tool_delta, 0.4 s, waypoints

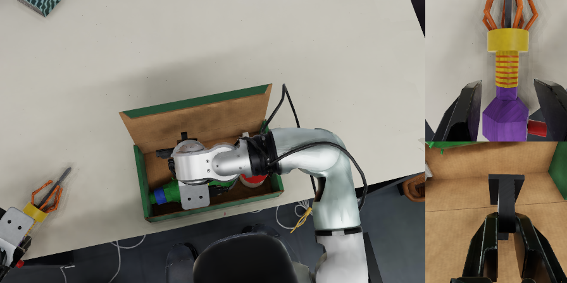R -50 790 204, -12 93 34, -98 -7 -16, 11. L -388 857 60, -4 88 48, 82 30 -49, 45. Camera 933, 0 96 27, 100 0 0

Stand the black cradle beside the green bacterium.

R494507506506498493489 L500500500500500500501
